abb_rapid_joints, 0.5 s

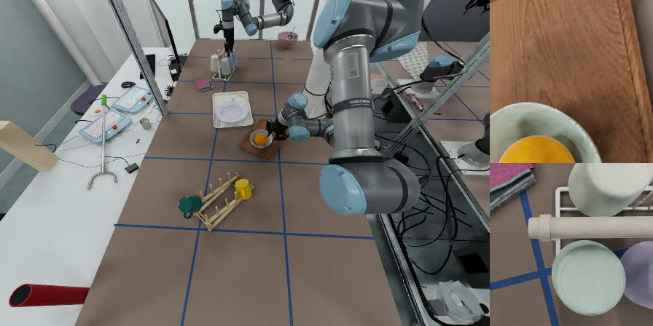R joints 62 -73 105 -97 128 52, 543 -443 211, 0 0 -100, -24 -97 0, 71. L joints -13 -76 -128 -126 -86 48, 258 313 124, 25 -22 -94, -72 61 -33, 33. Camera 377 1048 914, 2 -57 -82, -100 -3 -1
T_ROB_R: MoveAbsJ [61.9,-72.9,105.4,-96.7,127.8,51.8], vmax, fine, tool0;
T_ROB_R: g_MoveTo 70.9;
T_ROB_L: MoveAbsJ [-12.6,-75.7,-127.8,-126.4,-85.8,48.3], vmax, fine, tool0;
T_ROB_L: g_MoveTo 33.4;

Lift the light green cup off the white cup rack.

T_ROB_R: MoveAbsJ [62.0,-72.3,102.4,-94.5,127.9,51.7], vmax, fine, tool0;
T_ROB_R: g_MoveTo 71.3;
T_ROB_L: g_MoveTo 32.8;
